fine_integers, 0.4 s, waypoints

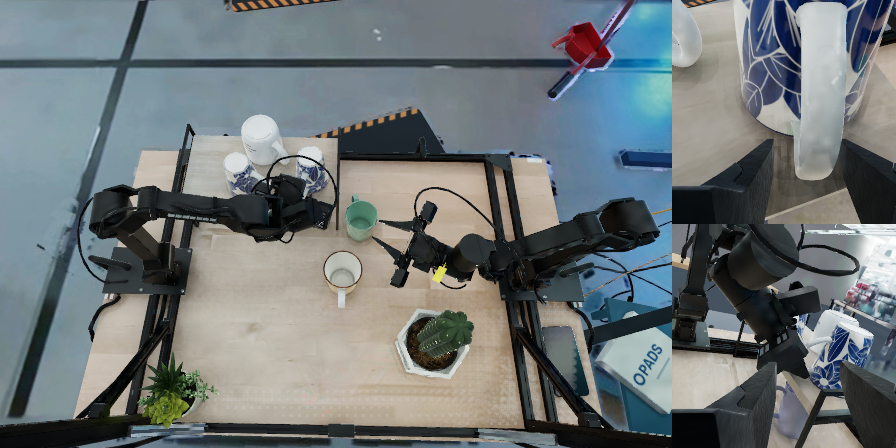R 34 -74 262, 41 91 2, 86 -39 33, 34. L 166 105 166, 74 -26 -62, -32 -95 0, 34. Camera -288 16 1037, 40 0 -92, 2 -100 0
3405,-7378,26242,-13864,-12690,-17518,3374,16564,10486,16592,26635,-4410,12965,3404

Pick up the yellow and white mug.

3698,-5819,23585,-16995,-14328,-13851,3434,11352,13421,22074,26347,-4229,12701,3420
